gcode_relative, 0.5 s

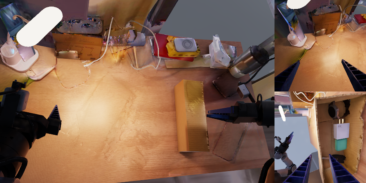R 313 -254 146, 19 90 -40, -8 -39 -92, 44. L 333 318 236, 77 -21 -60, -25 -97 2, 103. Camera 145 216 871, 32 -26 -91, -8 -97 24

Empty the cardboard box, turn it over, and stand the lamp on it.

T1 G91 G1 X2.9 Y15.7 Z16.3 A-19.8 B3.9 C2.6 S90.3
